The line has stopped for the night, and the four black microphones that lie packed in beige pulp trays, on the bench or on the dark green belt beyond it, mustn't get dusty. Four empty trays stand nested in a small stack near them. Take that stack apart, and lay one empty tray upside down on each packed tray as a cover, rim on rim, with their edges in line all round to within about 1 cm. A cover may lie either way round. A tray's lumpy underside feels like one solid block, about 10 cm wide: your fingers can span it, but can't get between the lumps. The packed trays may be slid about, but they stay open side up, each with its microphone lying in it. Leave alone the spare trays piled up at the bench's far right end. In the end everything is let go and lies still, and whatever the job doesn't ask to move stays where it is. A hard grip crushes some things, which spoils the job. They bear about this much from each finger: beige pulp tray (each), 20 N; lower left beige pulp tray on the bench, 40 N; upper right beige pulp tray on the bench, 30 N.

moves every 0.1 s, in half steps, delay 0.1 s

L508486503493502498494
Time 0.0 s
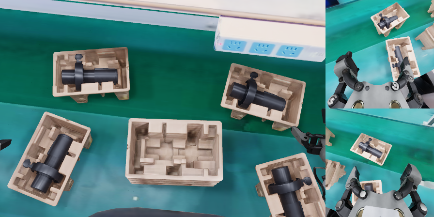C571 R594707311486556581599500516121e575702192 L398706308541561568586498450120e395685197

L514472507486506497494
L527450513476512499488e395426529
L534438515469514497488e377400547
L542444509464514501488
L548450507462510502488
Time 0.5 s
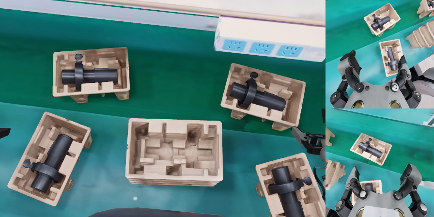C571 R594707311486556581599500516121e575702192 L407694311548574547582480446102e379670206

L559454507467508504488e430394567
L562462504471504507488e437380559
L545482495477502507488
L550490491480500508488
L565492489478496509488e476386548
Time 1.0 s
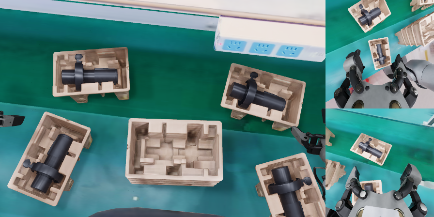C571 R594707311486556581599500516121e575702192 L421687311546584528583471452082e367642220

L565490489481498512488e479354551
L556502484480494514488
L562508482480492514488
L554514479480492521488
L561520476480492519488
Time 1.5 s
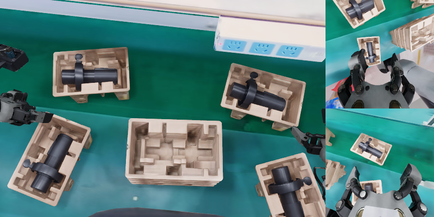C571 R594707311486556581599500516121e575702192 L436686308536591518589472463063e370610233

L568516475481492516488
L568516477482492516488
L570516476484492515488
L570518476485490517488
L570518476485490517488
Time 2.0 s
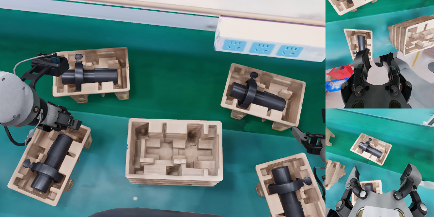C571 R594707311486556581599500516121e575702192 L452689303522597507595480477043e385594250

L571520478484490515490
L571520478484490515494
L569520479487490516500
L565518481489490515500
L557516482490492513500
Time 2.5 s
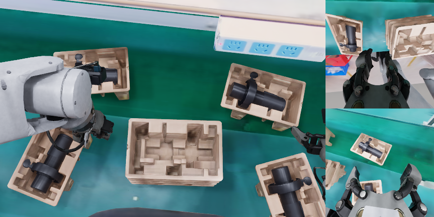C571 R594707311486556581599500516121e575702192 L469694297508600496599491490033e404590264

L546514486491494510500
L537512490492496507500
L531510492493496505500e558484511
L521506494497496503500e552476501
L509508501500498506500
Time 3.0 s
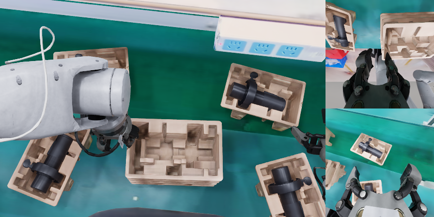C571 R594707311486556581599500516121e575702192 L478696294503599490600497495033e417590270

L509510501
L510512498497498503500
L509510496e534488499
L509508496e539482495
L503508501500498504500
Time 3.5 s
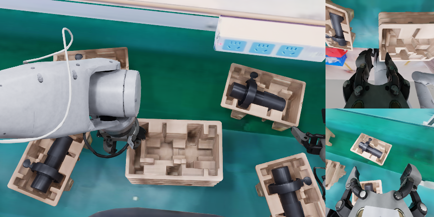C571 R594707311486556581599500516121e575702192 L480699293501599488600499496033e424588271

L504508500
L504506500
Le512494497
Le511492496
hold
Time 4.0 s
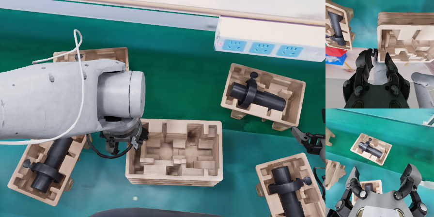C571 R594707311486556581599500516121e575702192 L481700293500599488600500497033e428587271

hold
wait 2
L500512500
L500524500
L499528496
L499524496e519504503
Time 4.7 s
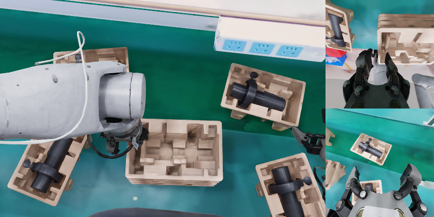C571 R594707311486556581599500516121e575702192 L481703294500599488600500497033e429587271

L499520498e520500501
L497516499
L500512500
L499514498
L499514498
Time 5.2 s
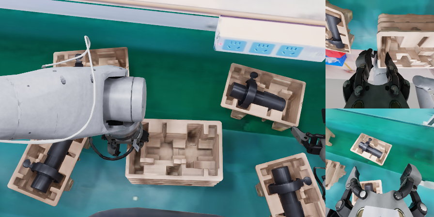C571 R594707311486556581599500516121e575702192 L481707294500599488600500497033e432588272

L499512496
L499508496
L499504498e510498498
L499504498e510496498
hold
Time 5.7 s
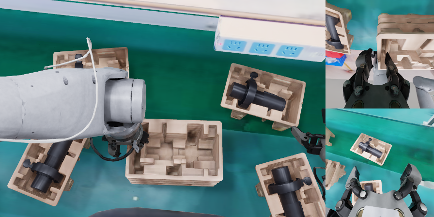C571 R594707311486556581599500516121e575702193 L481708294500599488600500497033e432589273

hold
hold
R506496500500498500500 L502500499500500500494
R513492499498494501500 L502500499500500500494
R523480497497490503500 L500500500500500500488
R531468496498486505500 L500500500500500500488
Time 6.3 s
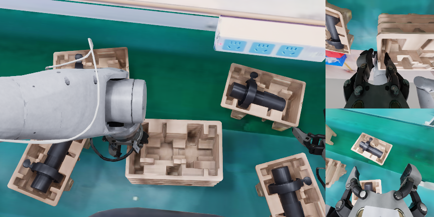C571 R594706311481557580598503521121e579701193 L481708293500599488600500497025e433589273

R527462492501484508500 L500500500500500500488
R517460489502484510500e564472492 L500500500500500500489
R504464483503486512500e561470480 L500500500500500500491
R498470479502486510500 L500500500500500500495
R489472478501488514500
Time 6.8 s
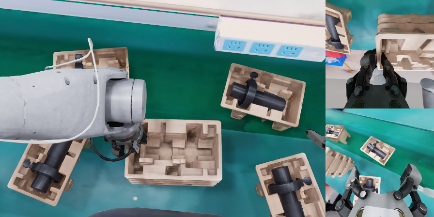C571 R596696308464552577593512535121e590696193 L481708293500599488600500497010e433588272

R485472478504488516500e535476473
R483472479504488516500e536472466 L499490498
R484480476501488514500 L500482494
R483476479504490516500 L500462494
R481476480504490516500e519482477 L501446497
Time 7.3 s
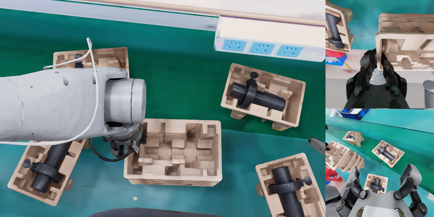C571 R590689303448542574585525546121e596691188 L480705292499599487600501497010e432586270

R483480483503490514500e523478476 L503430503
R487488484502492510500 L503426503e495456461
R488488485503492512500 L503422503e496456458
R493492492503496507500 L501452502
R490490491502496510500e512488487 L510466498499498492500
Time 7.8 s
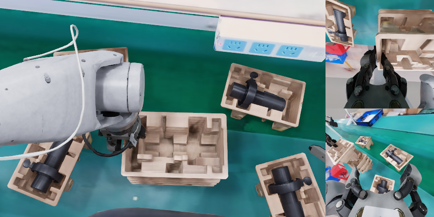C571 R586684299438533571578533553121e599689184 L481688293500599487600499497010e429578264

R481480486504492516500e513486484 L518464491494498485500
R479480480504488516500 L533478487490496474500
R481480484504488516500 L544502485487494467500
R483480485505490517500 L541516479484492465500
R481480484505490517500 L539516478484492465500
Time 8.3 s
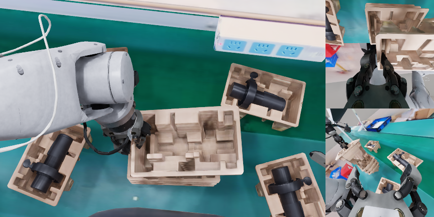C571 R581678296429520567568540561121e600687182 L489686290522595480597478502010e422580264

R481482484505490517500 L537512479483494464500
R481482484505490519500 L534508482482494464500
R481484486505490519500 L533502485482492466500
R481484486505490519500e504496494 L533498485484492465500
R481482486505490519500e504496494 L533494487484492465500
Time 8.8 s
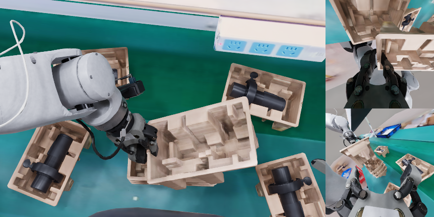C571 R577672292421504561555547569121e599688182 L498687286551580470586450512010e412590269

R481484486503490518500 L535494484482492466500
R481482486503490518500 L538490487484492465500
R481482486505490517500 L541488488483492464500
R482484488505490517500 L547488488482492464500
R482484488505490519500 L552488486482492466500
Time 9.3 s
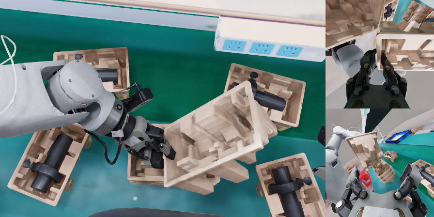C571 R572667288416488553541551576121e599687181 L508684283575556465565429526010e407601273

R482480488505490519500 L561488485482494466500
R482480488505490519500 L565490485483494468500
R489490494504494511500 L542496488490496480500
R490494497503496507500 L537498490492496484500e510538513
R490492497502496506500 L540494493491496482500
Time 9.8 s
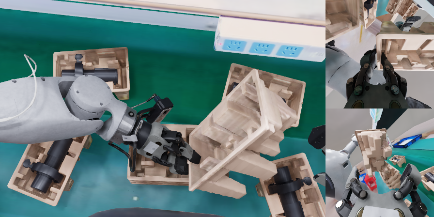C571 R568663286415475546528553580121e598689182 L522681281588531464544419538010e409613278

R490492496502496506500e486512508 L541498488492498484500
R492492497502496506500e486514508 L535498490493498488500
R496490500502498506500 L526496494494498490500
R496494500 L519498495496498491500
R494498500 L517498495497498493500e524496508
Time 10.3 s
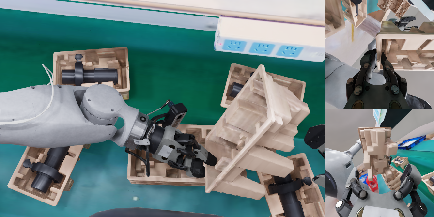C571 R567662285415472544525552581121e596690183 L528681279591522465536417542010e412618280

R494498500 L516498496496500495500e529490508
R496500500499500503500 L511500496499502496500
R496498500 L512500497499500496500
R496500500 L513500495496498495500
R496500500 L514498497498498494500
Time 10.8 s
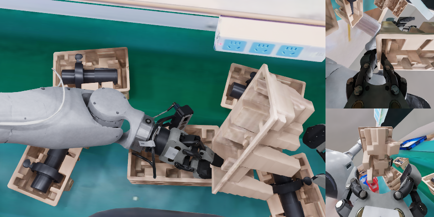C571 R566661285415471544525553581121e596691183 L532681278592517465532416545010e416618282

L507498497e517494504
L504498499e514488503
hold
hold
hold
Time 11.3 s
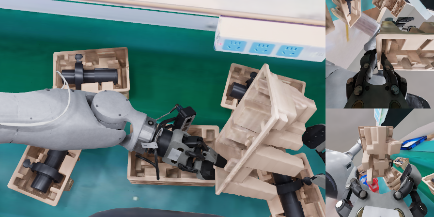C571 R566661285415471544524553581121e595691183 L533681278592516465531416545010e418618282

hold
R483498505
R471494507500498500500
R468492506
R475492508
R479494506
R484494504
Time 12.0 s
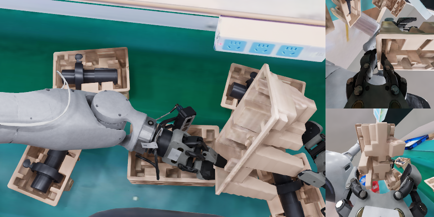C571 R559661287415471544524553581121e593693184 L533681278592516465531416545010e418618282

R486494503e484512508
R486494503e482512509
R486492503
R488494503
R492496501
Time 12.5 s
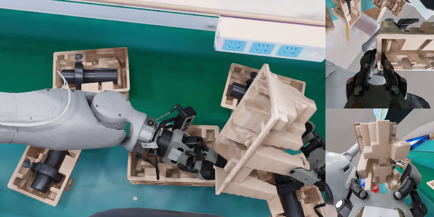C571 R556660288415471544524553581121e590695185 L533680278592516465531416545010e418618282

hold
hold
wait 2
R501498502502500499494
R501500502500500500494
R500500500500500500488
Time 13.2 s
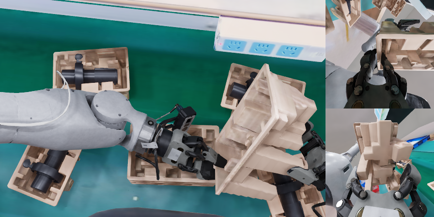C571 R555660288415471544524553582115e590695186 L533680278592516465531416545010e418618282

R500502500500500500488
R500500500500500500488
R500500500500500500488
R500500500500500500494
R500500500500500500494
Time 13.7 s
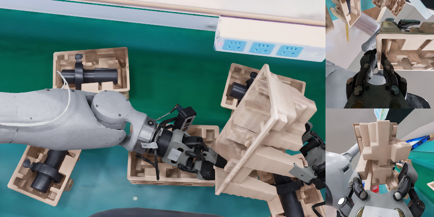C571 R555660288415471544524553582108e590695186 L533680278592515465531416545009e418618282

R500500500500500500494
R500500500500500500504
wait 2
L500500500500500500523
L500500500500500500523
L500500500500500500517
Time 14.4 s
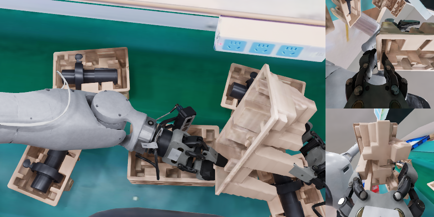C571 R556660288415471544524553582108e590695186 L533681278592516465531416545030e418618282

hold
hold
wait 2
L474494506
L449488512
R504502505502500493500 L429496517502502510500
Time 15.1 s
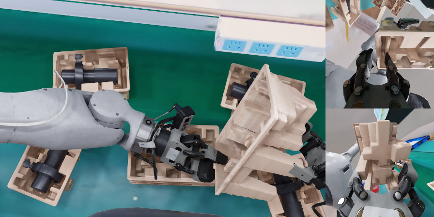C571 R556660288415471544524553582108e591695186 L528679279592515465531416545031e415616281

R507506512500498485500 L426502514505506519500
R507504512500500485500 L442500512507504517500
R513508521503500475500 L449502512507504519500
R518512529503498464500 L446510506508506525500
R525512535503498460500 L445512509508506527500
